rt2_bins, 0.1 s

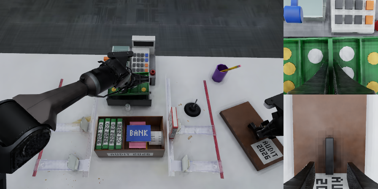R 269 -448 80, 26 10 -96, 36 -93 0, 40. L 446 9 98, 49 -9 -87, -3 -100 8, 5. Camera 13 -38 692, 54 0 -84, 0 -100 0

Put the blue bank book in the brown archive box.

0 128 128 128 128 128 128 154 128 128 125 128 128 128 255
